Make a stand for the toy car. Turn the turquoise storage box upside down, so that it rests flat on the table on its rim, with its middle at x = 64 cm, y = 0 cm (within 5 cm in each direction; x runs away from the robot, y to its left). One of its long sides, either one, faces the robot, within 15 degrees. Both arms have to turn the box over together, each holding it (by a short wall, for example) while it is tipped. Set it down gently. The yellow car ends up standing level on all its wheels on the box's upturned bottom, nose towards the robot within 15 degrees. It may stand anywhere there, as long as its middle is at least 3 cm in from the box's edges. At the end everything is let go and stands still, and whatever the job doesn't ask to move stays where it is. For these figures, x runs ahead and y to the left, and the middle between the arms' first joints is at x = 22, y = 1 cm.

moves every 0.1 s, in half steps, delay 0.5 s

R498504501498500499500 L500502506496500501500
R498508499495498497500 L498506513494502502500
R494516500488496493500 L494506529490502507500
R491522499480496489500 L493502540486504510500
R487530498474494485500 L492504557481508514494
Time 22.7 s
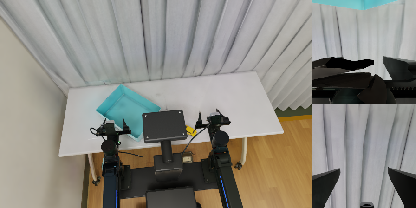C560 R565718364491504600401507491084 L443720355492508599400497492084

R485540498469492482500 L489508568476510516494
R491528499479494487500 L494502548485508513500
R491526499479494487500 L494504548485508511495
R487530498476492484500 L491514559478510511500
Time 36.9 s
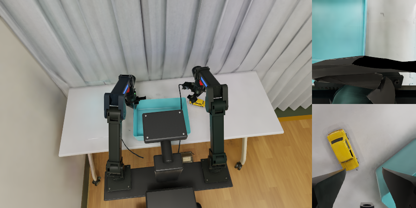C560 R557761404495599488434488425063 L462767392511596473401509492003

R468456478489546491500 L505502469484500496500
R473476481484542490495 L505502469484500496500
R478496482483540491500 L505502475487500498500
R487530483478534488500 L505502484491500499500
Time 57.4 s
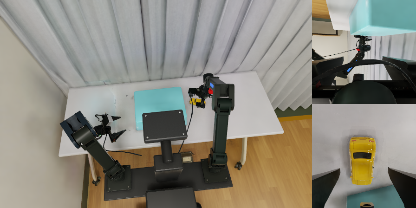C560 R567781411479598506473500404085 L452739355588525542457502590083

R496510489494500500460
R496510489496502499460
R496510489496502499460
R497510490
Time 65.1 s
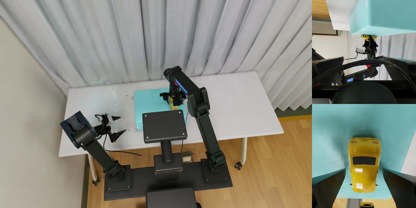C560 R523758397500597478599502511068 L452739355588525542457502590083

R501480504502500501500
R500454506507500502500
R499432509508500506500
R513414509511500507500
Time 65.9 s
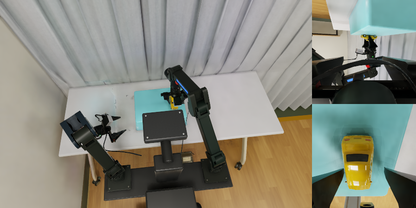C560 R526755398503598478599499511071 L452739355588525542457502590083

R521470500506496505500
R504480499504496505500
R496486499504498505500
R492488500
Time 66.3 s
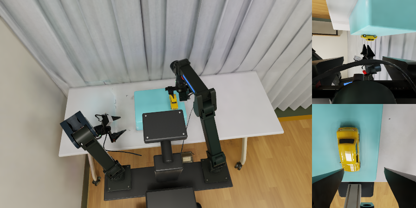C560 R534741398500599484600501510071 L452739355588525542457502590083

R490488501
R489488504
R489488504504498505500
R490492503
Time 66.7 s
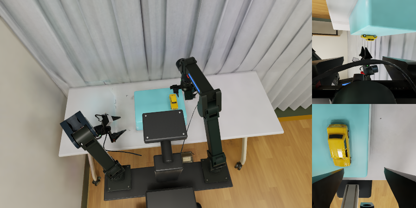C560 R538738398500599485599501511071 L452739355588525542457502590083

R492494502
R496496501
hold
hold
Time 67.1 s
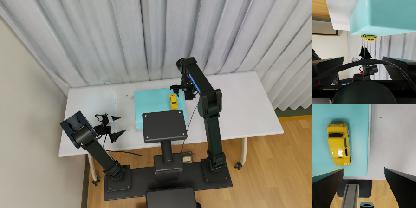C560 R538738398500599486599502511071 L452739355588525542457502590083

hold
hold
hold
hold
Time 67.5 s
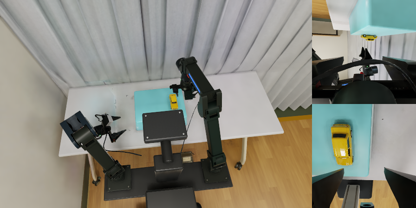C560 R537737398498599487599503511071 L452739355588525542457502590083

hold
hold
hold
hold
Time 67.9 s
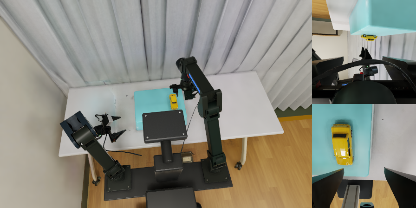C560 R537737398498599487599503511071 L452739355588525542457502590083

hold
hold
hold
hold
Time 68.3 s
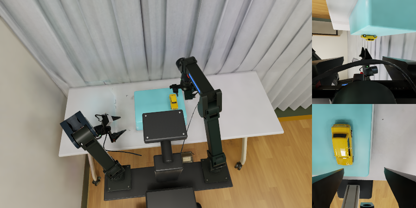C560 R537737398498599487599503511071 L452739355588525542457502590083

done
